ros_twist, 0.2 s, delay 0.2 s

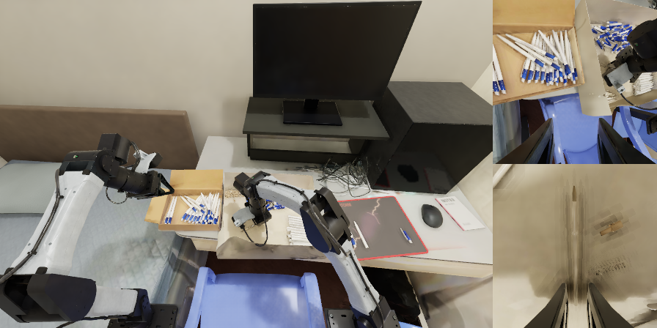R 327 -23 14, 0 -2 -100, 87 50 -1, 20. L 285 266 269, 34 -45 -82, -15 -89 43, 39. Camera -105 -14 791, 70 4 -72, 3 -100 -3

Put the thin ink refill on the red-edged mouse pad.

right_twist: {linear: {x: 0.001, y: -0.001, z: -0.006}, angular: {x: -0.01, y: 0.01, z: 0.00}}
right_gripper: {position: 0.015}
left_twist: {linear: {x: 0.000, y: 0.000, z: 0.000}, angular: {x: 0.00, y: 0.00, z: 0.00}}
left_gripper: {position: 0.040}
